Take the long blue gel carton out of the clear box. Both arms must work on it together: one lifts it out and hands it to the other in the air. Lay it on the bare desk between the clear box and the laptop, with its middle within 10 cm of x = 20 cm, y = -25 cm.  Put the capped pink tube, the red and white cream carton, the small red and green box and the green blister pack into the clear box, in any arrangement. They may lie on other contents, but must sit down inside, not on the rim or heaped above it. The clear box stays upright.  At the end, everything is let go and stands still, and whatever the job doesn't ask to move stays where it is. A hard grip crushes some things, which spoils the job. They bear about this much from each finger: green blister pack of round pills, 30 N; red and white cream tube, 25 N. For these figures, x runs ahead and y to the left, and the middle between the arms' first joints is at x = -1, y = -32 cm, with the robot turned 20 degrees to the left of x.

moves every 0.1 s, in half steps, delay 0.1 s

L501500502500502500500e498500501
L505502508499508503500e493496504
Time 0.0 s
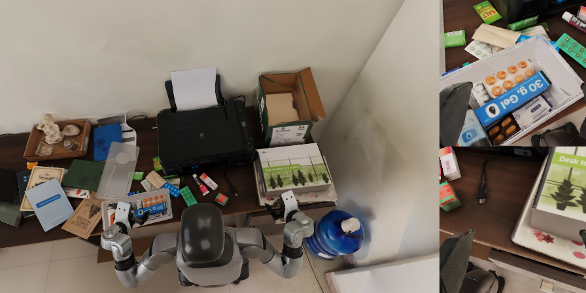C558 R554743336463559571591506542081e558739275 L420744330527557577595498469082e423743269

L509504518498518504500e488492510
L515504526497530507500e482486516
L521508532497538509500e475482521
L524514534495544510500e475478523
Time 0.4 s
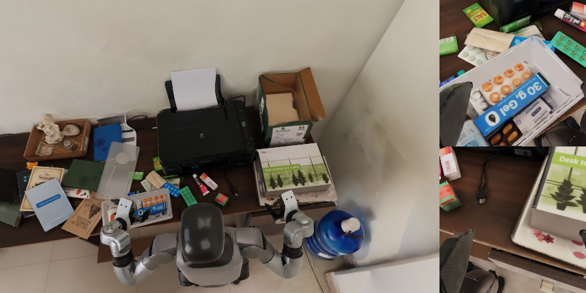C558 R554743336463559571591506542081e558739275 L421744333534559573591500458082e421741271

L528520537495548510500e472474527
L527526535493550512500e472470530
L527534530491552513500e473466532
L522538526491550515500e474462533
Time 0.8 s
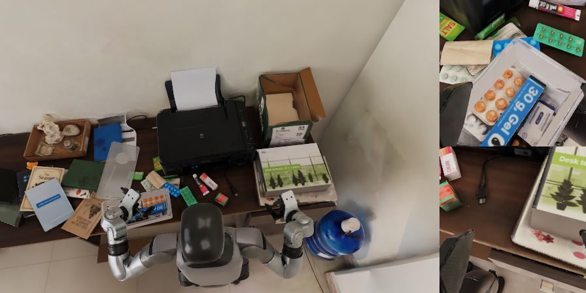C558 R554743336463559571591506542081e558739275 L426748339550565558574503433082e416736276

L515542519489548516500e475460535
L506544513487544518500e478456533
L493546504487540518500e480454532
L482546497487536518500e485454529
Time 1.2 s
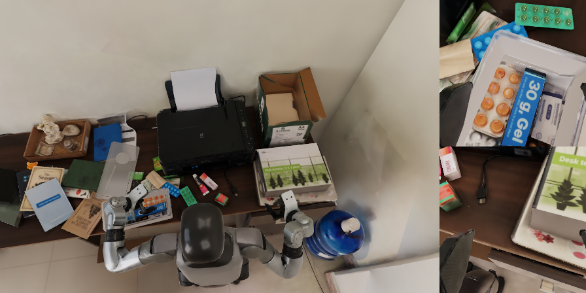C558 R554743336463559571591506542081e558739275 L428756342556575536552503414082e411729282

L471540492489532519500e488456526
L462534489491526520500e492458524
L454526484491522520500e493460519
L451518484493518519500e496462517
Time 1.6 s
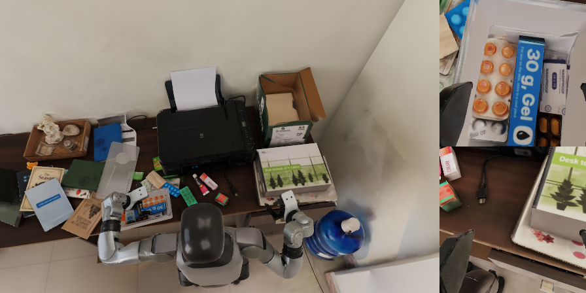C558 R554743336463559571591506542081e558739275 L422764340551584519534500406082e409721286

L451510484495514518500e497466514
L457504485495510515500e499470510
L466498491499506513500e500478507
L477494498503504508500e500486504
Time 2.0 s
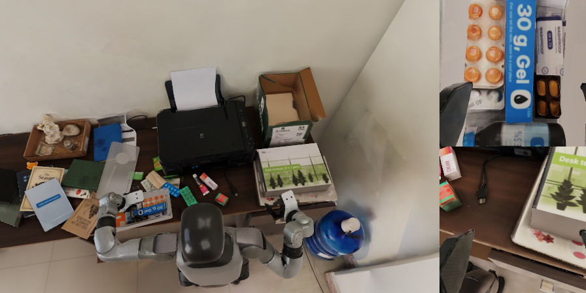C558 R554743336463559571591506542081e558739275 L415767336544590509526497403082e409716289

L489492505e499492503
L494490509
L497490509
L495488510
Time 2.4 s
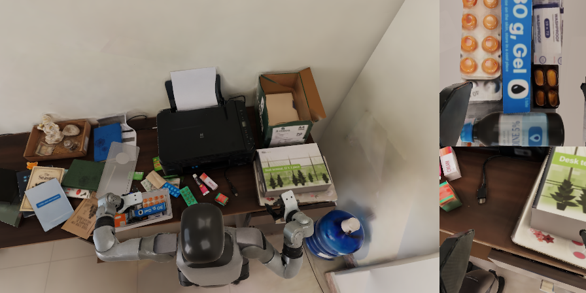C558 R554743336463559571591506542081e558739275 L413767335542590508524497403082e409714289

L495488510
L497490509
L498492508
L499494506
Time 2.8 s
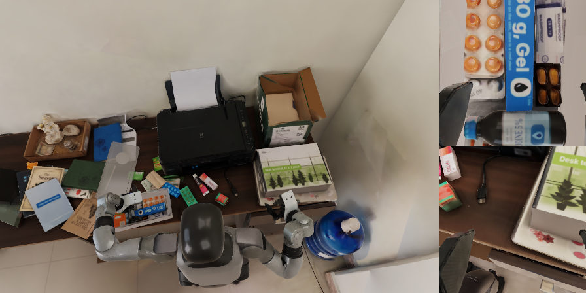C558 R554743336463559571591506542081e558739275 L413767335542591509525498403082e409714289

L499494506
L498496504
L499496503
L499496503
hold
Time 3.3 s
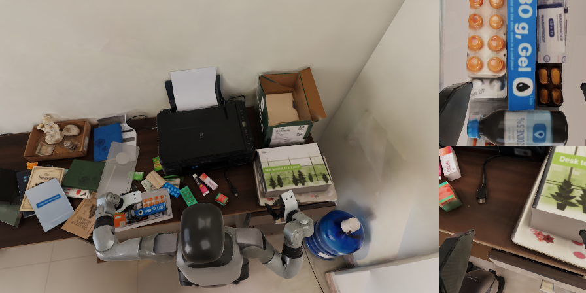C558 R554743336463559571591506542081e558739275 L412766336541591510525499403082e409714289

hold
hold
R494500502500496500494 L501512502500500500494
R486502504499492498494 L501524502500500500494
R482502505499490498488 L500536496497500502488
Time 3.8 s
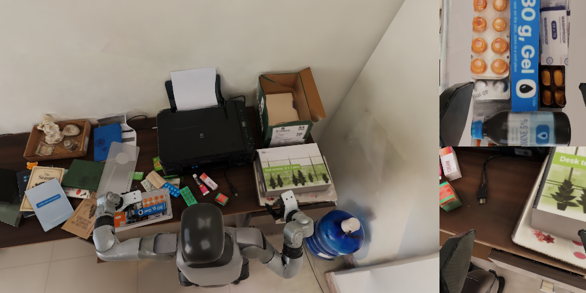C558 R553743336462560571590507542078e558739275 L413766337542590511525501403078e409715289

R479502504499488498489 L498546489494498502488
R479502504499488498493e508486495 L498544489494498502488
R477502505499488498500e510484494 L499544491494500502488
R475500506499488498500 L499544491494500502488
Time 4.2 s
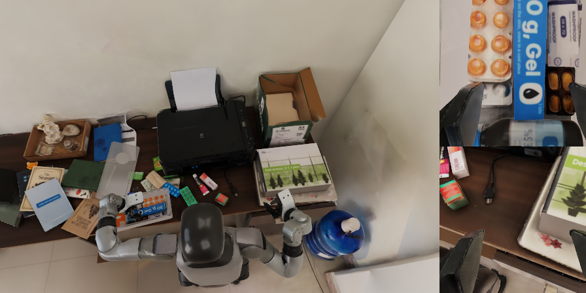C558 R550744337458560568588507548066e559739276 L413772337542590512526501403061e409719290

R483500506502490499500 L499540491496500500488
R477502505501488497500 L498532489496500500492e500504504
R471502507500484496500 L499526491e500500504
R465502508500482496500e513486509 L502524489
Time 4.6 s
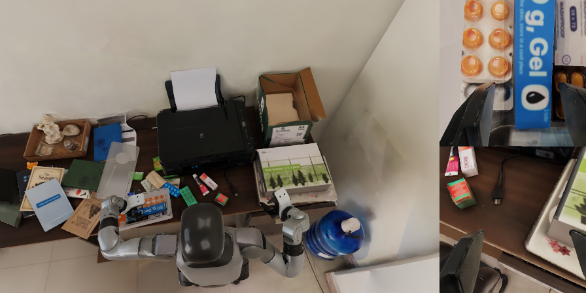C558 R546744338454561565584507553066e560737276 L412777337541590512526501403047e409722291

R465504508498482497500e515484509 L502524489
R470502505499484498500 L503520491
R473502506499484498500 L502516492
R471502507499484498500 L502514492
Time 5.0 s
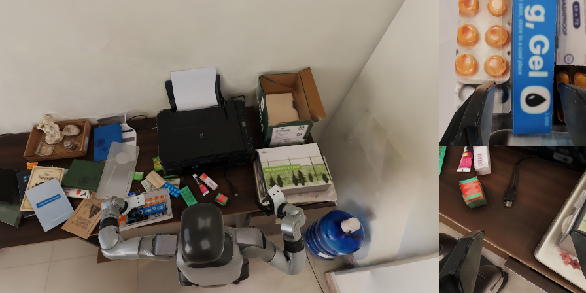C558 R541745339449563559579506561066e562736278 L413779337542590512526501403047e409722292

R468502509499482498500 L502514492
R467504507499482498500 L502514492
R474504505498486497500 L502512492
R474504505498486497500e512484511 L502510492497502502494
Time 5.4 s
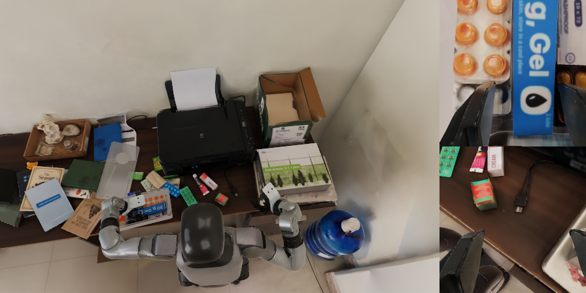C558 R536745341444563554573506569066e563735281 L412779337541590512526501403047e409723292

R471504507500484496500e513482513 L503510491496502500494
R465504508499482498500 L503510491496502500488
R463502509500482500500 L503508493496502500488
R474502507500486500500 L502504496498500501488
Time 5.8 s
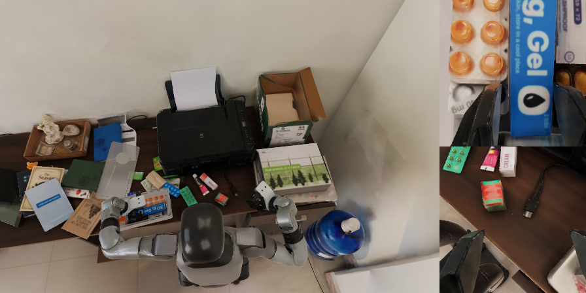C558 R530746342441565548565504576066e565733284 L412780336541591511526500403034e410723292

R477504505499486498500 L501502497498500501488
R474504507501484497500 L501502497500500500488
R468502509501482497500 L499502498499500498488
R467504507501482497500e510482527 L500502500500500500494
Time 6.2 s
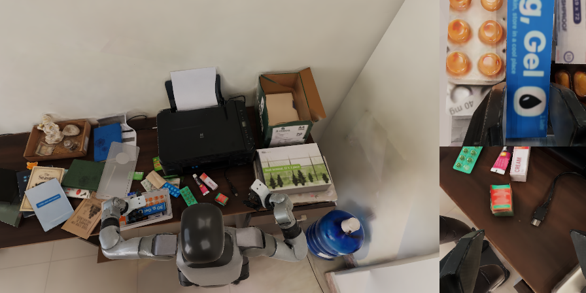C558 R526747343437566542558504581066e565732289 L413781336541591510526500403028e410723292

R475502506499488498500e509480518 L502502499500500500494
R479500504499490498500 L500490500498500501494
R481498507500490500500 L500478500497500499504
R481500507502490499500 L499466503
